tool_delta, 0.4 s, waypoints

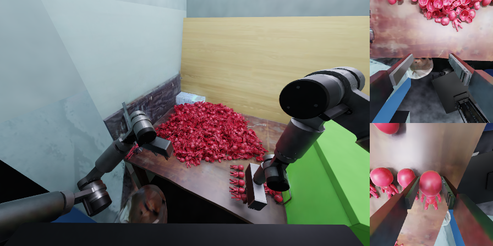R 295 671 249, 0 100 0, -27 1 -96, 31. L -119 540 397, 10 97 23, 92 0 -39, 57. Base. Camera 720, 0 63 78, 100 0 0

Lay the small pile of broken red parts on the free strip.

R500500520500500500469 L500500500500500500499 B500500500
